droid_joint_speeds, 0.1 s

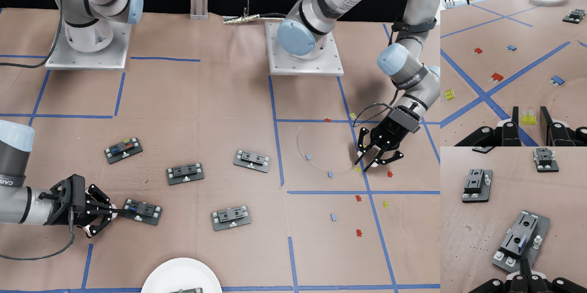R joints 78 -51 95 -110 -48 -123, 617 -187 20, -15 72 -68, 98 20 0, 0. L joints -31 -115 -139 -37 32 115, 476 469 20, 62 -60 -50, -70 -72 0, 26. Camera 871 14 798, -50 6 -86, 2 100 6

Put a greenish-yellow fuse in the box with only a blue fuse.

[0.00, 0.00, 0.00, 0.00, 0.00, 0.00, 1.00, 0.00, -0.03, 0.00, 0.03, 0.00, 0.01, 0.71]
